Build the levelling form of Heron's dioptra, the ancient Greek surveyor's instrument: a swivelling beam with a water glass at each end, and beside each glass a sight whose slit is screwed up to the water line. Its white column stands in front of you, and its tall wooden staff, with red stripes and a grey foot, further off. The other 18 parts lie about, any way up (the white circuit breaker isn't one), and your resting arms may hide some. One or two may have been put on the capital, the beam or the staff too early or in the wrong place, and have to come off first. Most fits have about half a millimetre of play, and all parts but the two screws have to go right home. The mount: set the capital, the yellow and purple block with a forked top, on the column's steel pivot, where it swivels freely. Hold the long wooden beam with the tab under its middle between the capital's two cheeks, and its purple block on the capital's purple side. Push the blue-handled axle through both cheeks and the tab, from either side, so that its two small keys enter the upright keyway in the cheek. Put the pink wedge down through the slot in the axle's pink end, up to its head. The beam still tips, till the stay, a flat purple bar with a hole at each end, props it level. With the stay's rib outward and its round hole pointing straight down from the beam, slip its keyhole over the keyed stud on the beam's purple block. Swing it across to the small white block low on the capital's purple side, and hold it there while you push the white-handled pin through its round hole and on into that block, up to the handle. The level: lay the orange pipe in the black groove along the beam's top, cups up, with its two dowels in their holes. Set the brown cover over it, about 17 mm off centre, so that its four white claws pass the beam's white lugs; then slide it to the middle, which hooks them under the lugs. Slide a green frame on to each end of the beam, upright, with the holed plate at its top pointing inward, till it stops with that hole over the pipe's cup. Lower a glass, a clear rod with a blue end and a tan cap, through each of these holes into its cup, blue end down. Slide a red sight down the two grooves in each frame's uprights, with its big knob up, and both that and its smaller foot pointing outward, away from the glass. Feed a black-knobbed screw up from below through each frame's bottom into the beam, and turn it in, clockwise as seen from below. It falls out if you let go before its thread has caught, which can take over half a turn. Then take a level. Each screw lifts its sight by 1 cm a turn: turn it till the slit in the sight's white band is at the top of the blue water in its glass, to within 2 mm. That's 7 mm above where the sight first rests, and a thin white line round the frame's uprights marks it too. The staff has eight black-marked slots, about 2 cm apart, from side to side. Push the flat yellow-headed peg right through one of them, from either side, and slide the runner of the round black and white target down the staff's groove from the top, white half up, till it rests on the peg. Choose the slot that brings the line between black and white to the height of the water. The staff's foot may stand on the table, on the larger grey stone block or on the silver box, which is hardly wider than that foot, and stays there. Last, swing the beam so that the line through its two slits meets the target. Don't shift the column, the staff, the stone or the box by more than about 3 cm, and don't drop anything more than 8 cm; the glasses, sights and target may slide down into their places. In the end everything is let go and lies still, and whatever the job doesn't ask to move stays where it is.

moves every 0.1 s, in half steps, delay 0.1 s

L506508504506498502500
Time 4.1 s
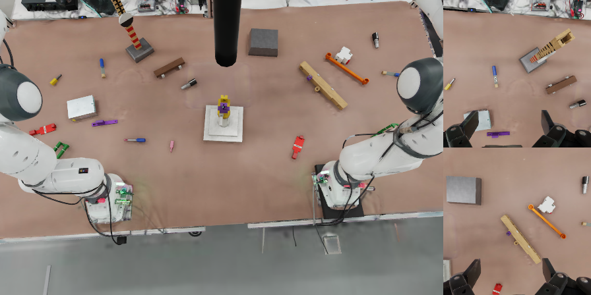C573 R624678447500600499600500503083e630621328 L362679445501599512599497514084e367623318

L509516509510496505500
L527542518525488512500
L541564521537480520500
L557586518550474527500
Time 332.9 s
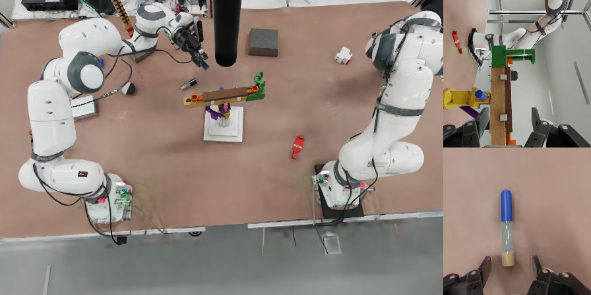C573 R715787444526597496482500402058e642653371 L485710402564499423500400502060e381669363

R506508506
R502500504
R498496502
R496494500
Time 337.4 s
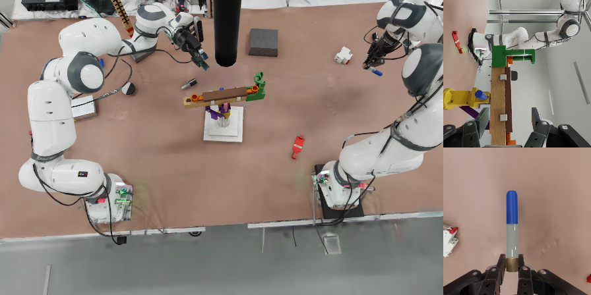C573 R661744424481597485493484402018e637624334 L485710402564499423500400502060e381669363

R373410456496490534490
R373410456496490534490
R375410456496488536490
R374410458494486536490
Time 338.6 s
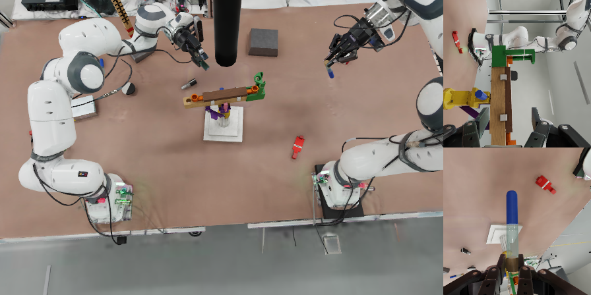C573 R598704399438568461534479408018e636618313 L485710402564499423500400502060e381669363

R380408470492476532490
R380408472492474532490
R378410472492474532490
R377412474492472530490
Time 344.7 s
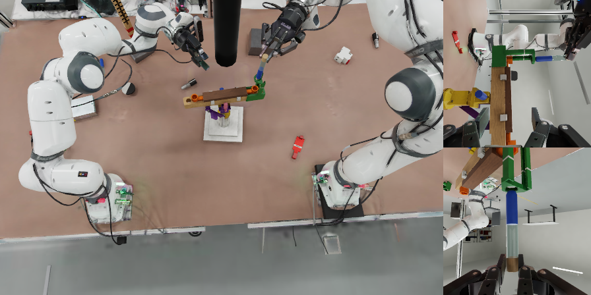C573 R533665375444523420582504443018e621622328 L485710402564499423500400502060e381669363

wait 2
R500502500
R500504500
R500506500
R498508500
R498510502
R498512502
R498514502
R496514502
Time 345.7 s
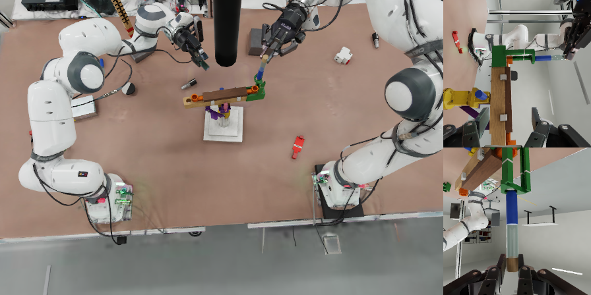C573 R533666375444524420583505444018e621622328 L485710402564499423500400502060e381669363

R496512502
R496510502
R496508502
R496508502
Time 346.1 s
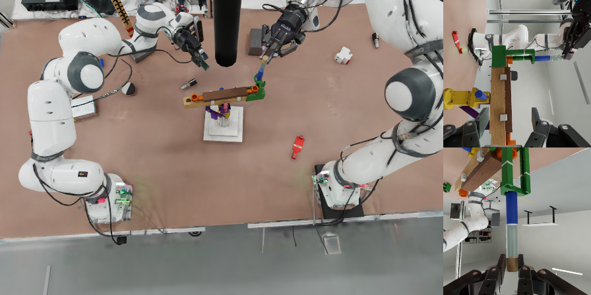C573 R533667375444524420583505444018e621622328 L485710402564499423500400502060e381669363

R498506502
R498504502
R498504502
R498502502
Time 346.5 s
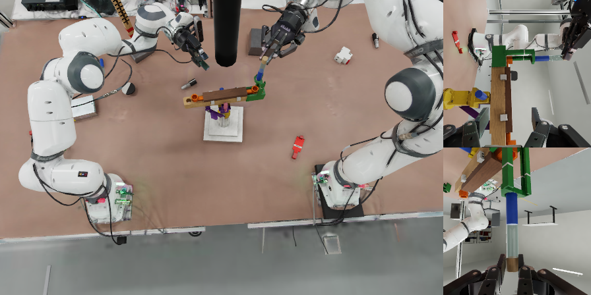C573 R533668374444523420582504444018e621622328 L485710402564499423500400502060e381669363

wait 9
R498510502
R498524502
R498538502
R498548498
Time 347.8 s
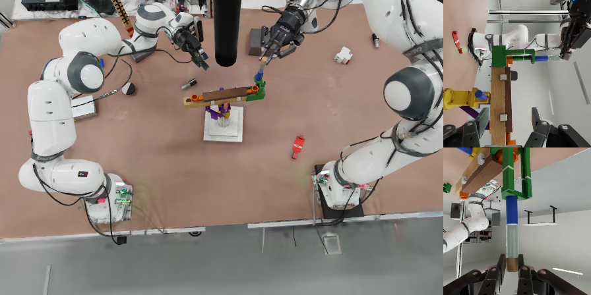C573 R533669375444523420582505443018e621622329 L485710402564499423500400502060e381669363

R498552496
R500554494
R501552492502500500490
R501550492
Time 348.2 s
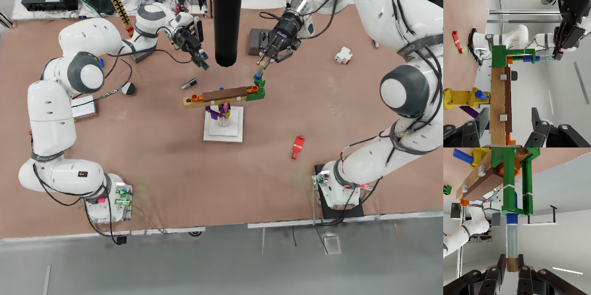C573 R532676376444522420582505443018e620623331 L485710402564499423500400502060e381669363

R503550492
R503550490
R503536492
R503522492
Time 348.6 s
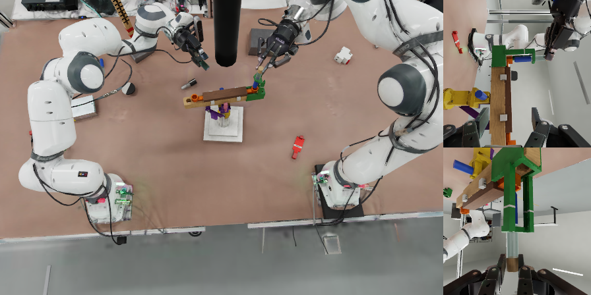C573 R532683375443522421582506443018e619624332 L485710402564499423500400502060e381669363

R503512492
R503506492
R503506492
R503504492
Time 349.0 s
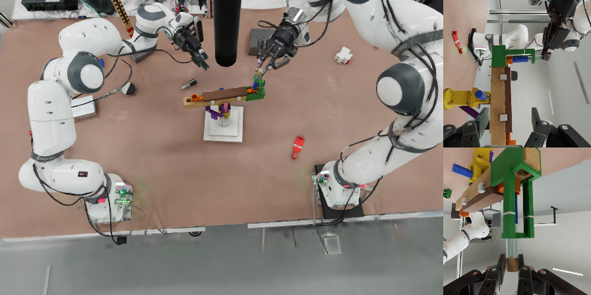C573 R532685375444522420582505443018e619624333 L485710402564499423500400502060e381669363

R502502494
R502500494
R502500496
R502498496
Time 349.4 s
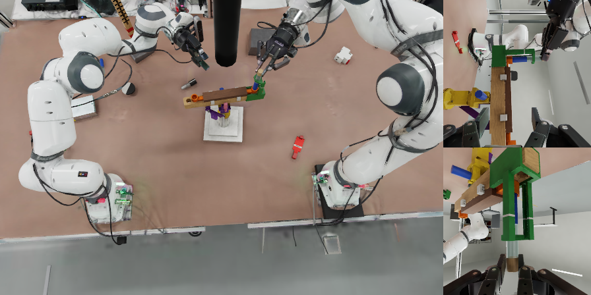C573 R532685375444523420583505444018e618624333 L485710402564499423500400502060e381669363

R502498496
R502496496
R502494498
R502494498
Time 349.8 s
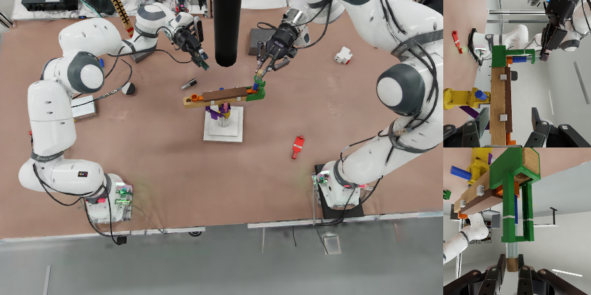C573 R532686375444523420582505444018e619624333 L485710402564499423500400502060e381669363

R502496500
hold
hold
hold
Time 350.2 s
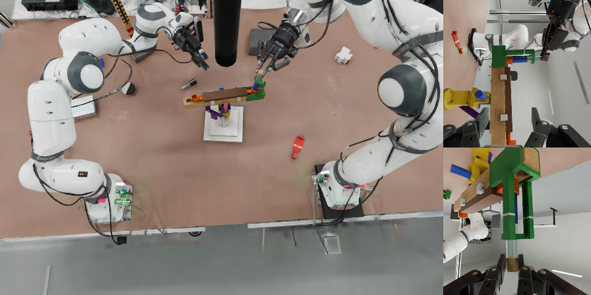C573 R532685374444523421582505443018e619624332 L485710402564499423500400502060e381669363

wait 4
R498508500
R498516500500498500490
R498516500
R498514502
R498510504
R500510504
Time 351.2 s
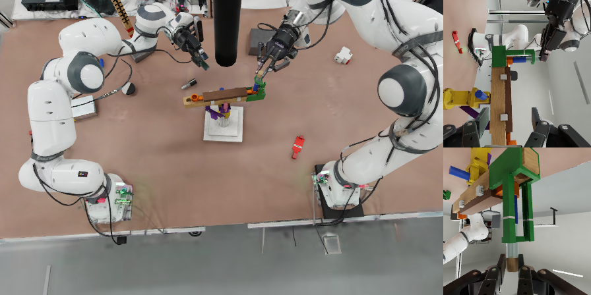C573 R532686374444523421582505443018e619624332 L485710402564499423500400502060e381669363

R500508504
R500508504
R498508504
R498508504
R498506504
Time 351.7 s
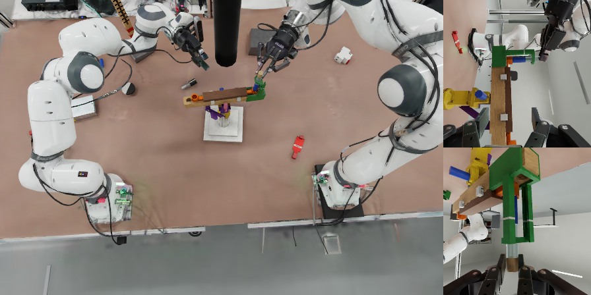C573 R532686374444524420582506444018e619624332 L485710402564499423500400502060e381669363

R498504504
R498500504
R498498504
R498498504
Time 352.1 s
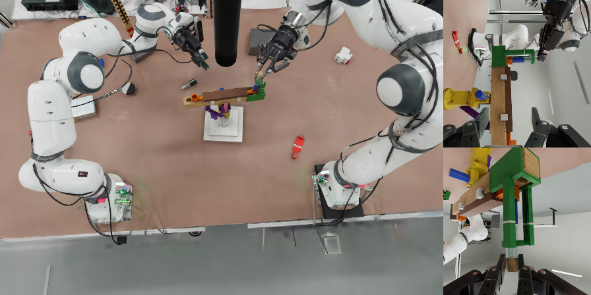C573 R532687374444523420583506444018e618624333 L485710402564499423500400502060e381669363

R498498504
hold
hold
hold
hold
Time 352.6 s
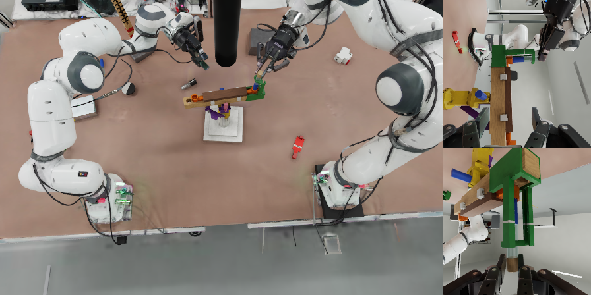C573 R532687375444524420583506444018e618624333 L485710402564499423500400502060e381669363

hold
hold
R500498498500500500526
R500498498500500500526
R500498498500500500526
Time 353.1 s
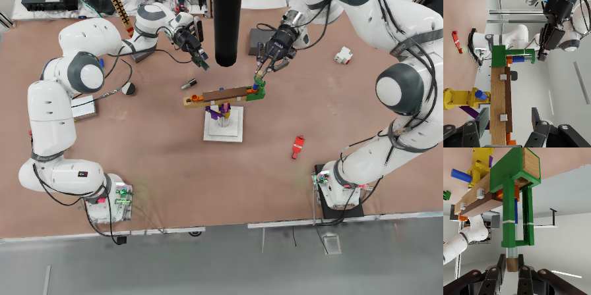C573 R532687375444524420583506444021e618624333 L485710402564499423500400502060e381669363

R502498498500500500519
R502498498500500500506
hold
hold
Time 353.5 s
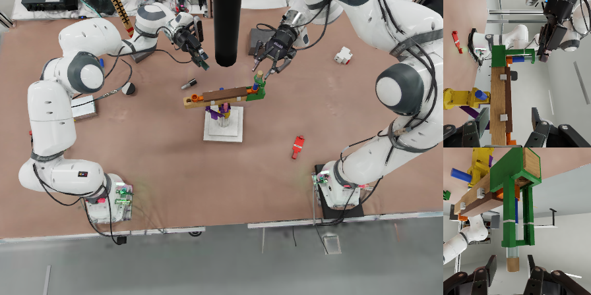C573 R532687375445524420583506444044e618624333 L485710402564499423500400502060e381669363

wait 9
R506498504500500500514
R509496511500500500514
R520494525500502498514
R532492538
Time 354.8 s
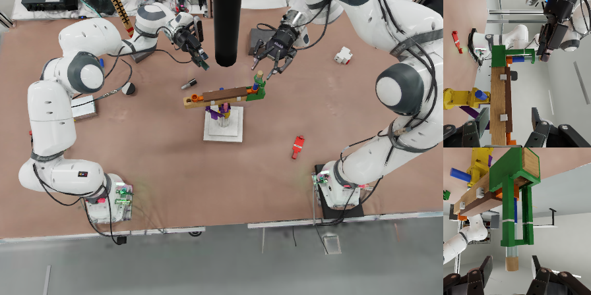C573 R532687375445524420583506444057e618624333 L485710402564499423500400502060e381669363

R551502549502502498500
R563512554502504496500
R577540549504506494500
R588564540506506494500
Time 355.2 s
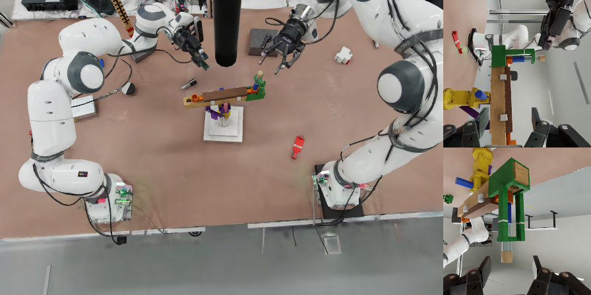C573 R540687380444527422582505443058e620624334 L485710402564499423500400502060e381669363

R593592520508506493500
R596610504510508493500
R589626488513508491500
R586630475515508489500
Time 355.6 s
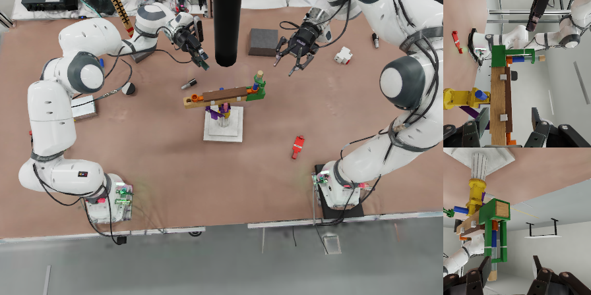C573 R556699384444533424581503441058e623624335 L485710402564499423500400502060e381669363

R581630459517504489500
R577626449519502489500
R574622439521500489500
R572618433521500489500
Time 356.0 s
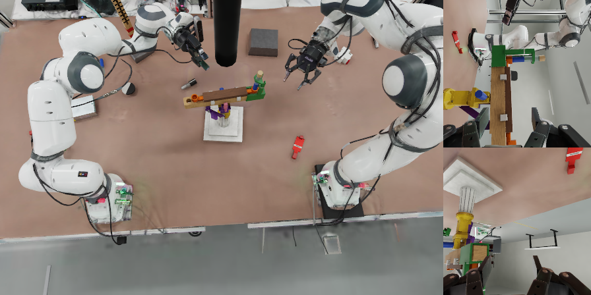C573 R569720381446542427581501441058e624624334 L485710402564499423500400502060e381669363

R571616424523498489500
R567616418523496489500
R564616412523492489500
R560614406521490489500
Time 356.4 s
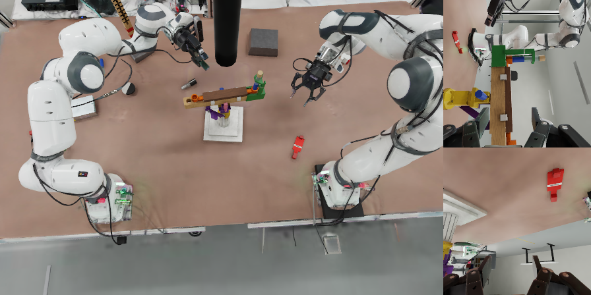C573 R581741370453554430583500444058e626623331 L485710402564499423500400502060e381669363

R553614399521486491500
R545614395523484491500
R535612390523482491500
R527610386521480489500
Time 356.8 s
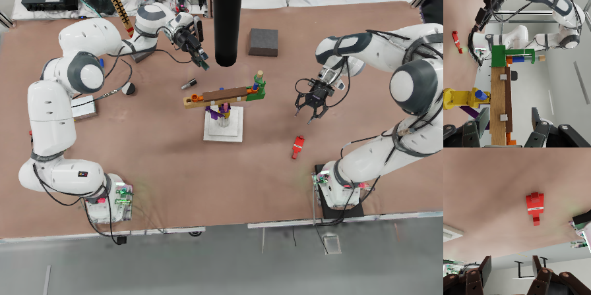C573 R589757358460561432586500449058e626622330 L485710402564499423500400502060e381669363

R517600391519478491500
R511592398519480491500
R503570422514484495500
R498552444510490499500
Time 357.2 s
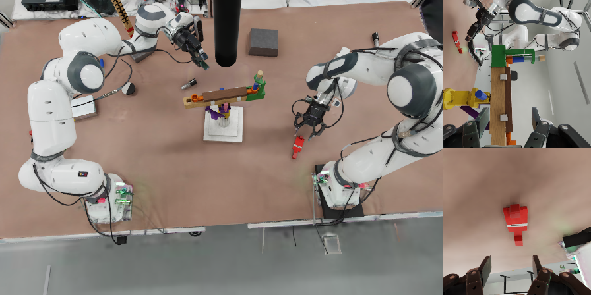C573 R592772343471568433591499460058e623622329 L485710402564499423500400502060e381669363

R492532469508498501500
R491520485506502502500
R493516492504504502500
R492512493502504502500
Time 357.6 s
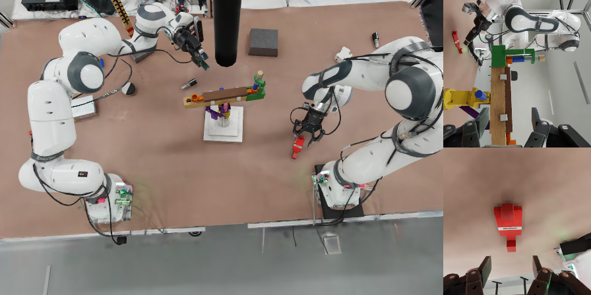C573 R592776339475570433593499464058e622622328 L485710402564499423500400502060e381669363

R492512493502506502500
R492512493502506502500
R495512492
R499510492
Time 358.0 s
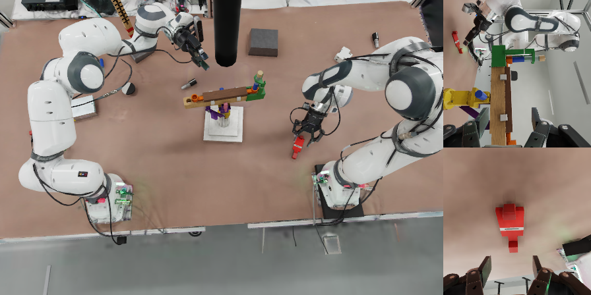C573 R592776339473571434593500462058e622622329 L485710402564499423500400502060e381669363

R498506496
hold
hold
hold
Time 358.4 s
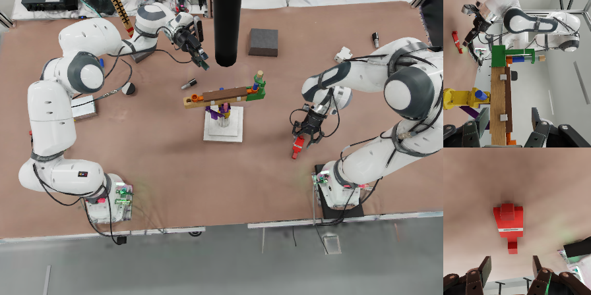C573 R591777337473571435592500461058e621622329 L485710402564499423500400502060e381669363

hold
R498502500
R496506498
R493514490
R491522481
R490528473502498500500
R490532469
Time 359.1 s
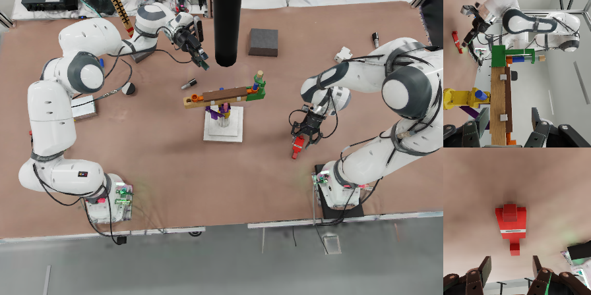C573 R590779337472571435592501461058e620623330 L485710402564499423500400502060e381669363

R490530467
R492528469
R494524474
R494522476
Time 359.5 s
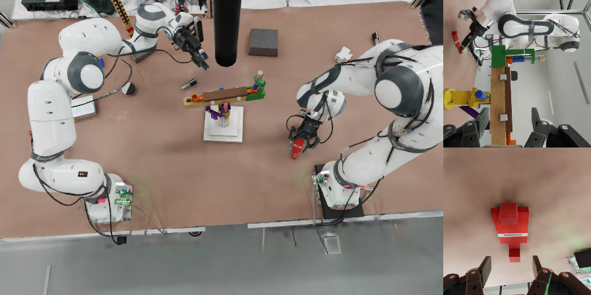C573 R588783333472571436592501461058e617624333 L485710402564499423500400502060e381669363

R495518480
R495516482
R497510486
R497506490
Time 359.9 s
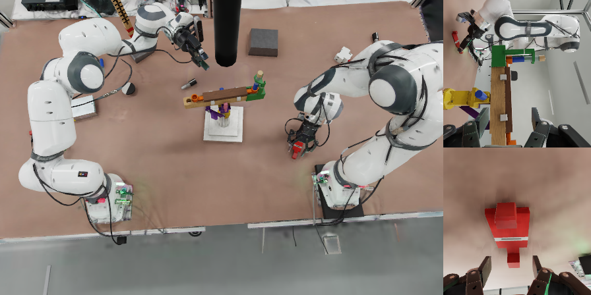C573 R587786330472571436592501461058e614626335 L485710402564499423500400502060e381669363

R499502492
R498500494
R498500496
R498500496
R498500496
